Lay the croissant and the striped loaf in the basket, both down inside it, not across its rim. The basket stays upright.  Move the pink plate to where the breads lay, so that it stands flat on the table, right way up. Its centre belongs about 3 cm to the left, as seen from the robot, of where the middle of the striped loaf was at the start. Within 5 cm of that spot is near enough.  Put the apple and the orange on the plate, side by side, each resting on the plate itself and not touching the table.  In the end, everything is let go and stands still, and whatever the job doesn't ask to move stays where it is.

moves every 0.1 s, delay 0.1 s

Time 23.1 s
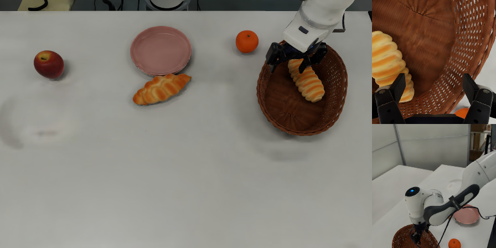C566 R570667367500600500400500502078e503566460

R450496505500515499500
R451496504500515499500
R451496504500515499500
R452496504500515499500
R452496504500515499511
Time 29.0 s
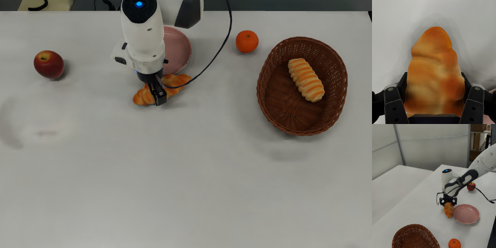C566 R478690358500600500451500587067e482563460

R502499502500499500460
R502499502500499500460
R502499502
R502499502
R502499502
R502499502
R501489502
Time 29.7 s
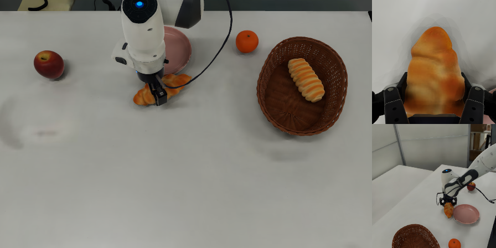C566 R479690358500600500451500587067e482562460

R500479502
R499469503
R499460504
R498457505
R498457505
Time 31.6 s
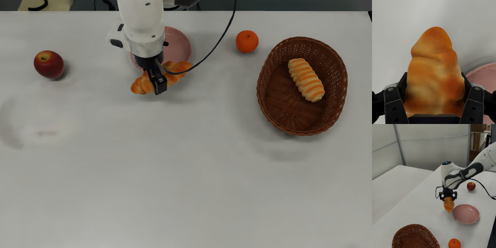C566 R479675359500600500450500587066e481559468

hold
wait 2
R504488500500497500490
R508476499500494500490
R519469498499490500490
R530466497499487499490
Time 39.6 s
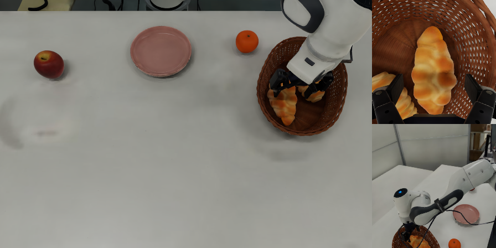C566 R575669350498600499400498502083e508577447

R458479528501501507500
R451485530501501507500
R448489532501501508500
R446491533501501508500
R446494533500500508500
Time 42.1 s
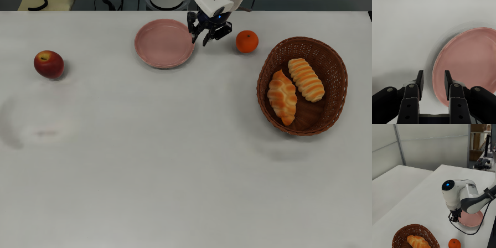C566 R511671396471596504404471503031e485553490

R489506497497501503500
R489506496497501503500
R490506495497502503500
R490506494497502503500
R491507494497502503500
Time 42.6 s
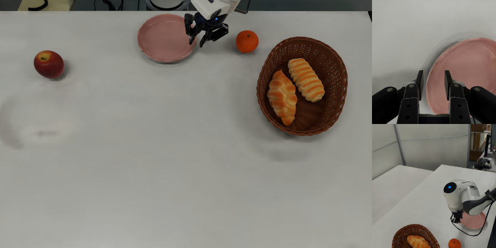C566 R509675398470595504405470502031e485553491

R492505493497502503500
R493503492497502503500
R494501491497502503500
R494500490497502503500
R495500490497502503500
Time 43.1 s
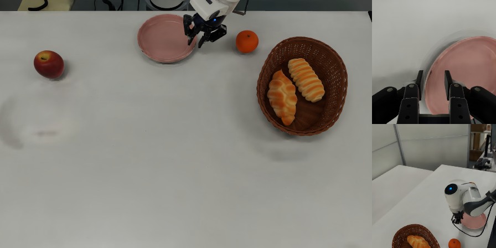C566 R509676398470595503405470502031e485553491

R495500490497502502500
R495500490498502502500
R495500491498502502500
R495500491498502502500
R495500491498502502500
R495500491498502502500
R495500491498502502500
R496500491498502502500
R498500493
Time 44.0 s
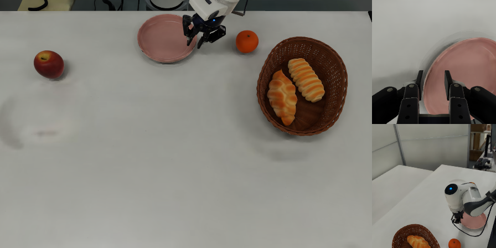C566 R507676397469595502405469504031e485553490

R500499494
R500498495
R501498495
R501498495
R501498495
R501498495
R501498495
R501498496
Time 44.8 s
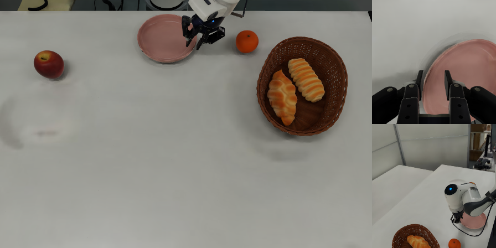C566 R507676396468595502405468504031e485553490

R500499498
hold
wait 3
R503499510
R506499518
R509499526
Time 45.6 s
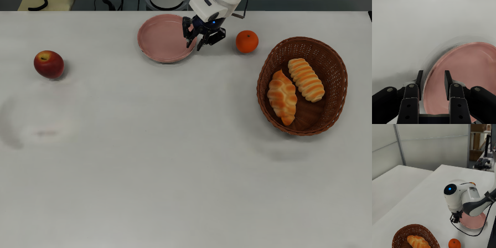C566 R508676396468595501405468505031e486554490

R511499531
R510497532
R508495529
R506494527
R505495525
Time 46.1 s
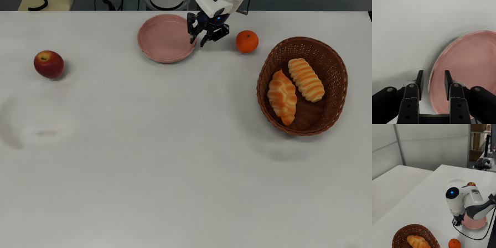C566 R511677401467594501406467504031e485553492

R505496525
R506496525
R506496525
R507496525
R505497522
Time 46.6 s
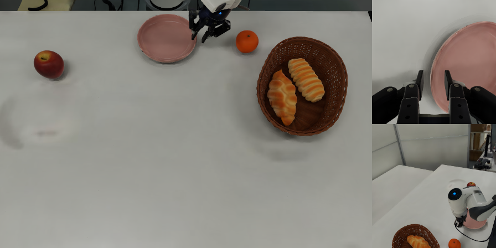C566 R512676405467594501406467504031e485553495

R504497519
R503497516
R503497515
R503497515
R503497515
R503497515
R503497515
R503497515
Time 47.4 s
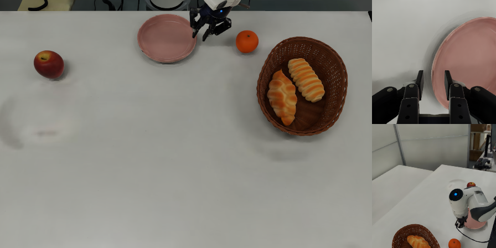C566 R512676407467594501406467504031e484553497

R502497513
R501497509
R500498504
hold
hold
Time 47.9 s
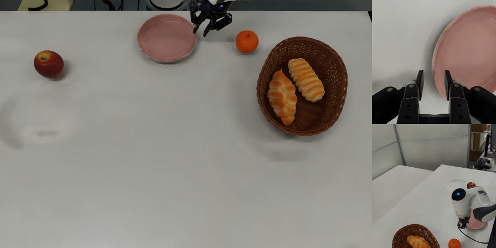C566 R513675410468595501405468505031e483553499

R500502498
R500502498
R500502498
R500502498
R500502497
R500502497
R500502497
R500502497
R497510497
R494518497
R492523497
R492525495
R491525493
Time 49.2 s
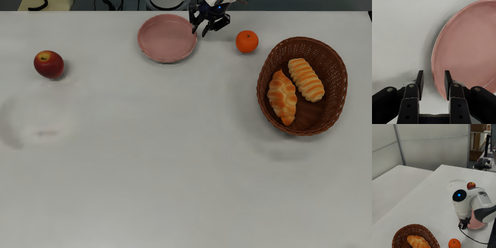C566 R511679412468595503405468505031e484553499

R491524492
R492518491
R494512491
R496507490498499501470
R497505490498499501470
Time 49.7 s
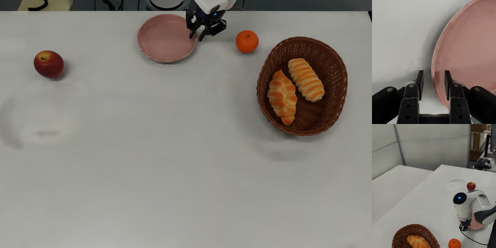C566 R510684412468595504405468504028e484553496

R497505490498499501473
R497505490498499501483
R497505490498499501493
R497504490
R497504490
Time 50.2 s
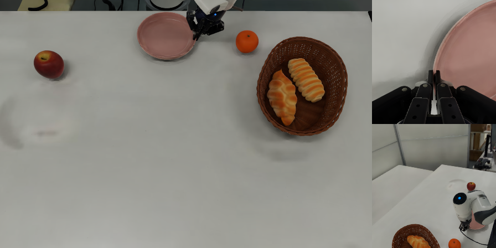C566 R510684412468595504405468504005e485553496

R497504491
R498504492
R498504492
R498504492
R498504492
R498494492
R498483493
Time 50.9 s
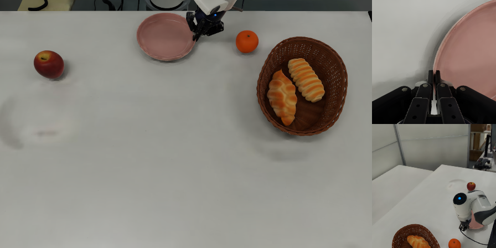C566 R509684411468595503405468503005e484553496

R499473495
R499465497
R498469500
R499476503
R500484505
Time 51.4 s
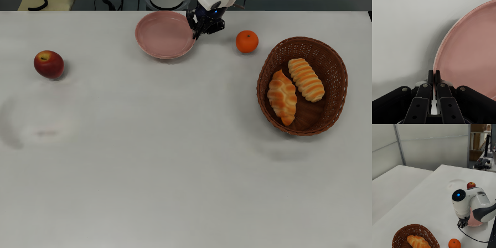C566 R509678408467594501406467506005e484553498

R500489506
R502492506
R502493505
R503494505
R503494505
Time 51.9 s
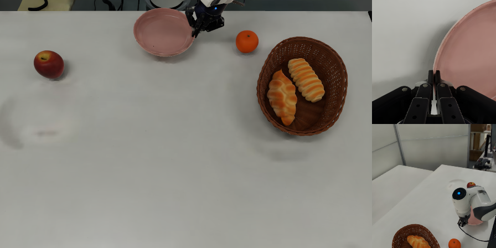C566 R509677408467594501406467505005e483553500

R503495505
R503495505
R503495505
R503495505
R503495505
R503495504
R502495503
R501497501
hold
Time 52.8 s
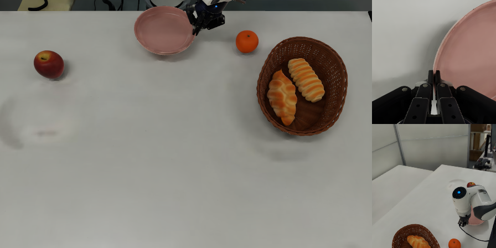C566 R509675410468595502406467504005e483553500

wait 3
R498501488
R496501476
R493502462
R490504453
R489507447
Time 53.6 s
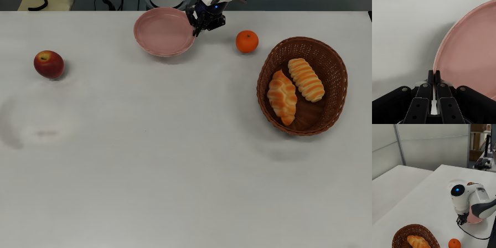C566 R509673404469595502405469504005e483553497

R488508444
R489509442
R489509442
R489509442
R488509442
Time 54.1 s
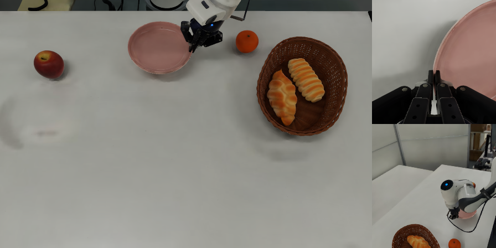C566 R506673387470595502405470505005e486555484

R488508443
R488508443
R488508444
R488508444500499503496
R487509443500499503496
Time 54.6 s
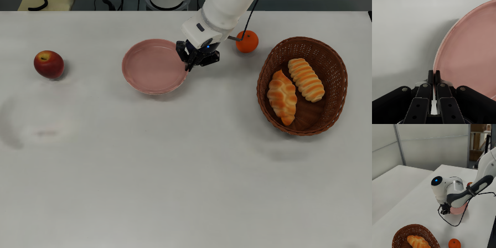C566 R503673369470595502405470505005e488558471

R487509443500499503496
R487509443500499503496
R487509443500499503496
R488510443500500503496
R488511443501500503496
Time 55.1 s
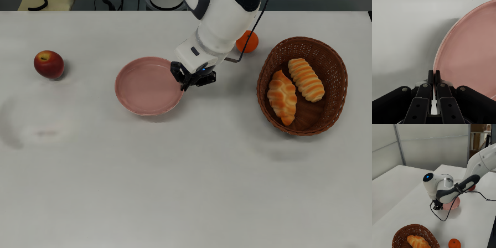C566 R500673352470595501405470504005e490564458

R488512443501500503496
R489513442
R489515443
R490517447
R492517456
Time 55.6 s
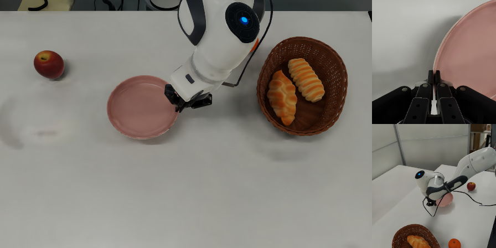C566 R497674335469595502405469504005e491573446

R494520463
R495521470
R496521474
R496520478
R496517482
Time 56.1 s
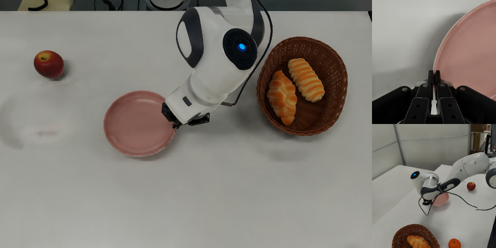C566 R496677327468595502405468504005e492580439

R496517487
R497517490
R497518492
R497519493
R497520493
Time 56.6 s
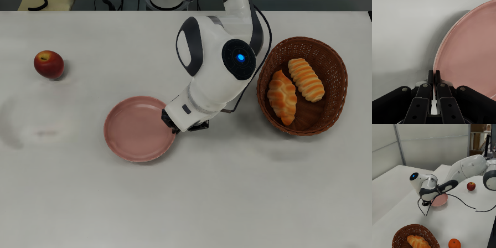C566 R496680325468595503405468504005e493583436

R497518493
R497515492
R497513491
R498511491498500500526
R498511491498500500526
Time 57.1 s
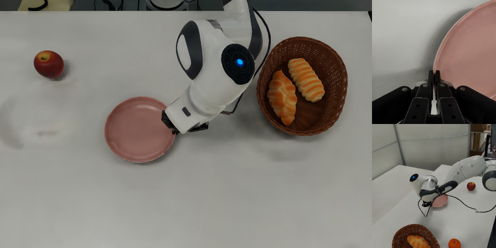C566 R495682326468595503405468504007e493584436

R498511491498500500524
R498512492498500500514
R497512492
R498512493
R498510493
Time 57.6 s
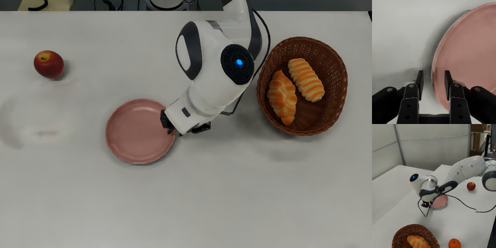C566 R495682325468595503405468504031e493584435

R499509494
R499509494
R499509494
R499509494
R499509494
R498508495
R498506496
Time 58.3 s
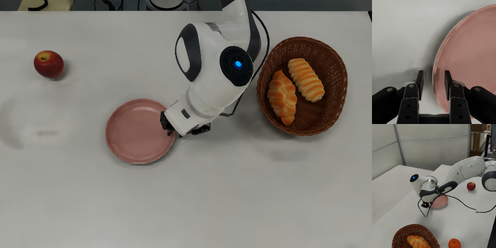C566 R495684324468595502405468504031e493585435

R499502497
R499500498
R500498499
R500498499
R500498499
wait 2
R503487500
R507475500
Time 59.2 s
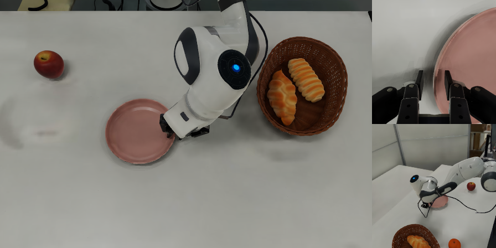C566 R495685323469595502405469504031e493585435

R510464507500500500500
R513458516501500499500
R519460530502500497500
R524466540502500496500
R527475550503500495500
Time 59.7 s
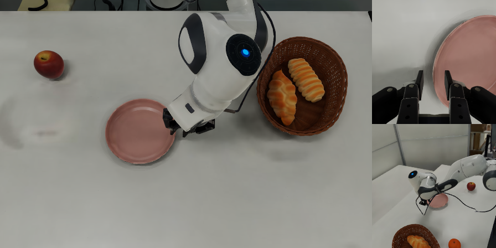C566 R499674323470595499405470504031e493581438

R528483557503500495500
R528488561502501495500
R528491561501502495500
R527493561500502495500
R527495560500502495500
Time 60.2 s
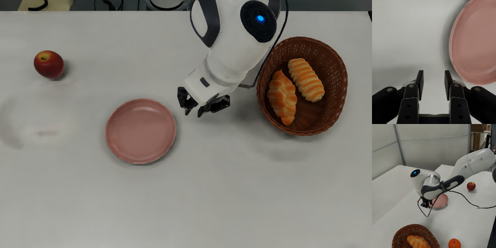C566 R510670339476597501403476503031e493572448

R526496560500502495500
R526496560500502495500
R526496559500502495500
R526496559500502495500
R525496559499502495540
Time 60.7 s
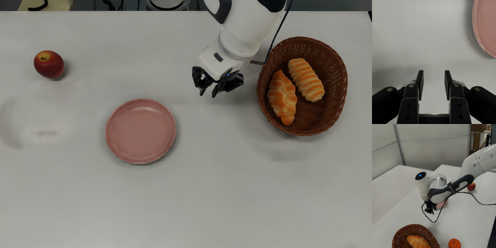C566 R519670352481598501402481503031e493565458

R525497558499502495540
R524497558499502495540
R524497558500502495540
R523497558500502495536
R523497557499502495527
